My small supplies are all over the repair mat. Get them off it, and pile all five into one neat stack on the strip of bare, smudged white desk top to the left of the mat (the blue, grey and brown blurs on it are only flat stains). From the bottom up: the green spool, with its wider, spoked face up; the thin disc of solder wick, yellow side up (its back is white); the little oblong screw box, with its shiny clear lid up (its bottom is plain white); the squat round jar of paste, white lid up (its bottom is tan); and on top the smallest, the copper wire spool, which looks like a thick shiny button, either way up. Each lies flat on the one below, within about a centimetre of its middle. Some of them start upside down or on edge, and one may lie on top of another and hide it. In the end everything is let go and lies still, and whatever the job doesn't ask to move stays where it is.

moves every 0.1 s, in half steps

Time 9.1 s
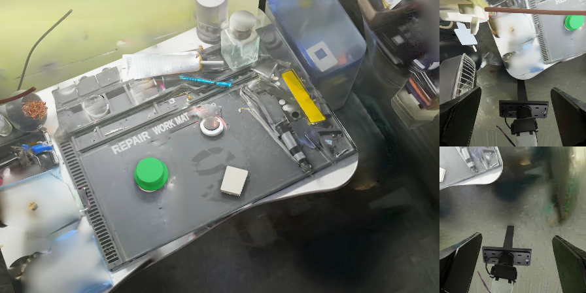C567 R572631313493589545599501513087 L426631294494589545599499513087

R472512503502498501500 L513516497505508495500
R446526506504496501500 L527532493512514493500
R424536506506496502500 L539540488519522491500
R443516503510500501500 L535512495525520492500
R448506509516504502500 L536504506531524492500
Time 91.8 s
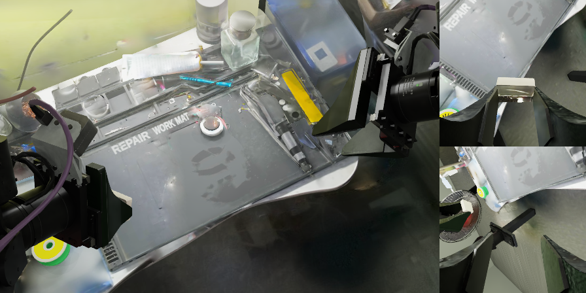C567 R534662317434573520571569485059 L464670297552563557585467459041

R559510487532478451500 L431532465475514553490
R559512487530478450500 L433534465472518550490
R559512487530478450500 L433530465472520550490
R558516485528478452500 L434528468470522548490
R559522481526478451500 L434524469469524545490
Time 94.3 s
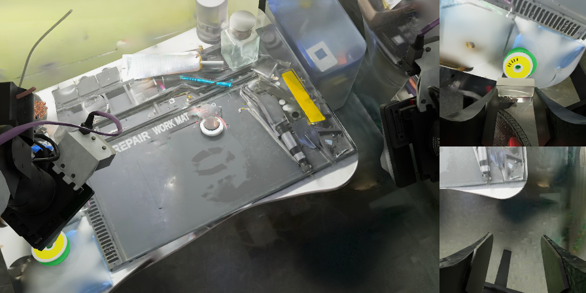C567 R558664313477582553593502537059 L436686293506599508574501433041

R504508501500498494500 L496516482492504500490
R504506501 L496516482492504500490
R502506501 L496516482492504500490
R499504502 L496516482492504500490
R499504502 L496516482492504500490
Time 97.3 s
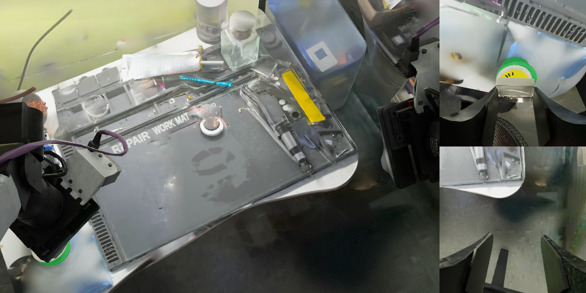C567 R559664313479582553593500537059 L435695290506600506573499432041

L498506499
L498506499
L498504499
L498504499
L498504499
L498504499
L498504499
L498504499
L498504499
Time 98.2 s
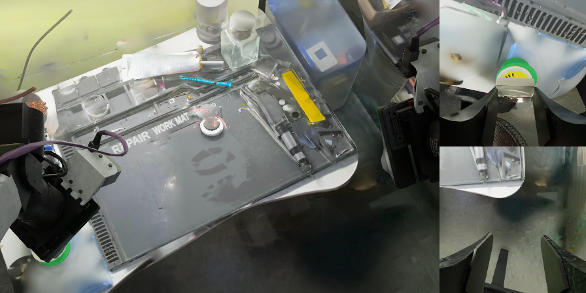C567 R559664313479582553593500537059 L435696291506600506573499432041

hold
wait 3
L500502500
L500504500
L500504500500500500524
L500504500500500500524
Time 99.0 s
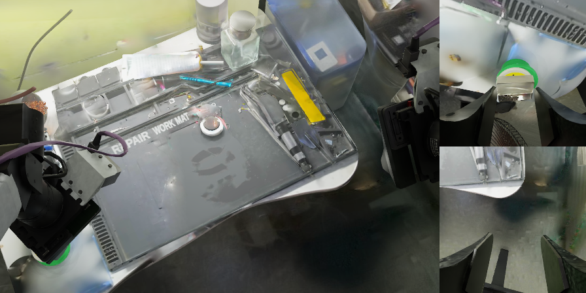C567 R559664313479582553593500537059 L435697290506600505573499432055

L500502500500500500518
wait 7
L500460500
L500422500
L507394506501498498500
L515380512504496499500
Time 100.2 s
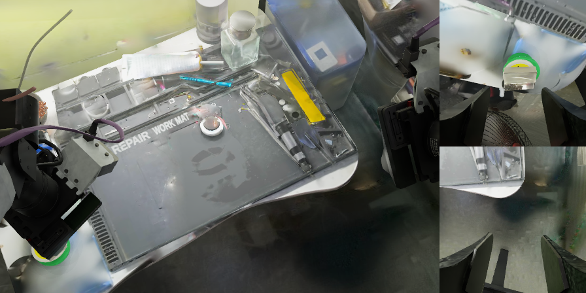C567 R559664313479582553593500537059 L435689294506600506573500432064

L539408517507488496500
L560438523508480492500
L568462525508478492500
L570472538511474491500
L573480551515470490500
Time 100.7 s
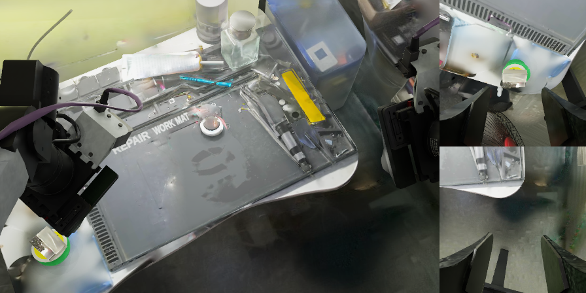C567 R559664313479582553593500537059 L443681299507599512578502437064

L578488565518468488500
L561488556517472490500
L561486564521472491500
L565484574524470490500
L577484583526468488500
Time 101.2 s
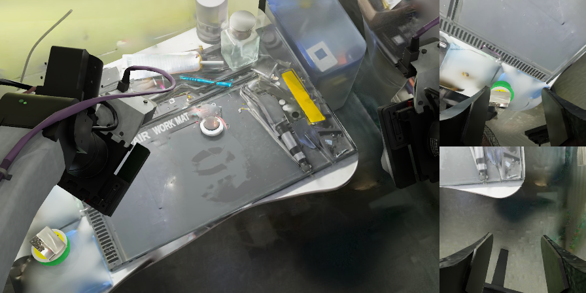C567 R559664313479582553593500537059 L455683306508598518585502448064

L562484571524474490500
L561482573525472490500
L564482576525470490500
L578482588528470489500
L563482573525474490500
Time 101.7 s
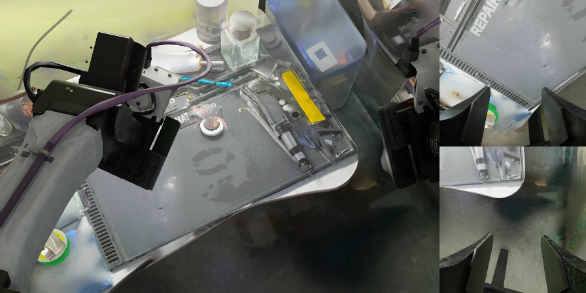C567 R559664313479582553593500537059 L466685316508596527591504459064

L562480575525474490500
L566478578528470489500
L579478590530470488500
L565478574526474488500
L566478576526474488500
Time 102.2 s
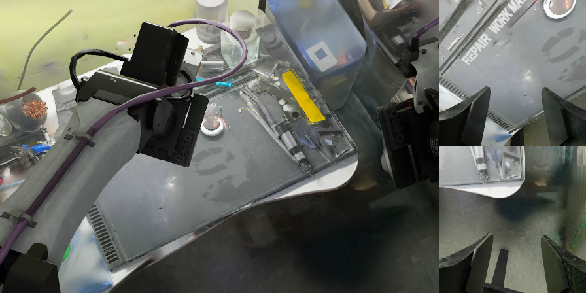C567 R559664313479582553593500537059 L476687325507593536596504471064

L569476581528470489500
L582478589530470488500
L567478572526476488500
L562480569526476488500
L556482567526474488500
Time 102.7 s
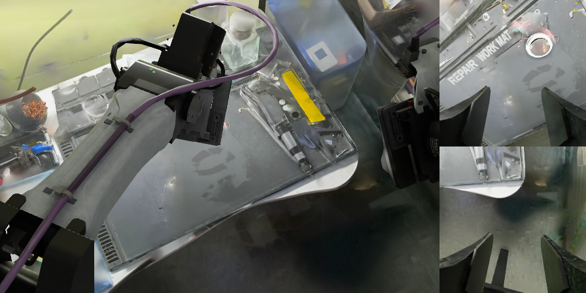C567 R559664313479582553593500537059 L485688334503590544598505483064

L560484570526476488500
L558484561524480488500
L545488549522484489500
L532490542519488491500
L527492536517490490500
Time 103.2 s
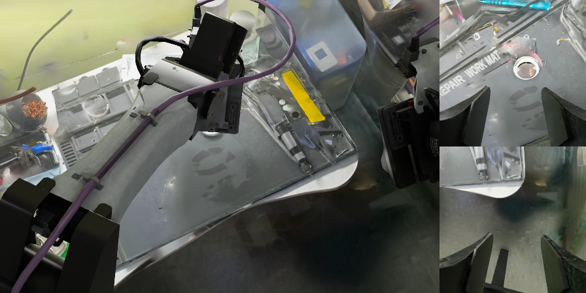C567 R559664313479582553593500537059 L490691340501587550600504491064

L525498532515492492500
L524502525512494493500
L523506521512494495500
L522510518510494494500
L521512516510494494500
